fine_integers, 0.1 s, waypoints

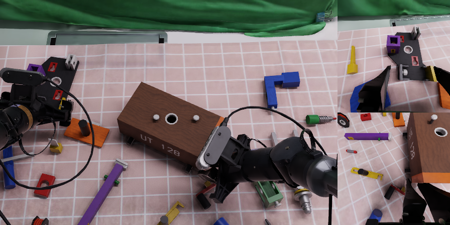R 342 -54 31, 25 56 -79, 91 -42 -1, 26. L 496 301 23, 70 -10 -71, -15 -99 0, 99. Camera -1 14 861, 49 1 -87, 3 -100 0
34153,-5397,3075,-22610,-14326,-7688,2609,49578,30050,2287,28429,-2058,11759,9909

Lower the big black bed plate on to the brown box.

34602,-5515,3163,-22801,-14213,-7817,2525,49605,29674,2332,28462,-2136,11691,9909
